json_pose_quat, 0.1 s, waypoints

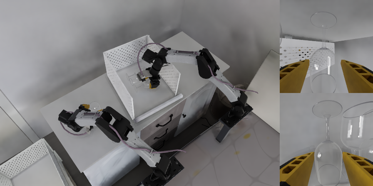R 482 -18 64, 11 34 -93, 98 -19 5, 65. L 501 354 92, 45 -77 -44, 87 50 1, 74. Camera -193 575 1169, 47 -37 -80, -61 -79 0
{"right": {"position": [0.482, -0.018, 0.064], "rotation": [0.097, -0.754, -0.631, -0.154], "gripper": 0.065}, "left": {"position": [0.501, 0.354, 0.092], "rotation": [0.459, 0.427, 0.734, -0.260], "gripper": 0.074}}

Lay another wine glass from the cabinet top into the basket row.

{"right": {"position": [0.484, -0.017, 0.094]}, "left": {"position": [0.500, 0.353, 0.092], "rotation": [0.459, 0.426, 0.734, -0.264], "gripper": 0.058}}
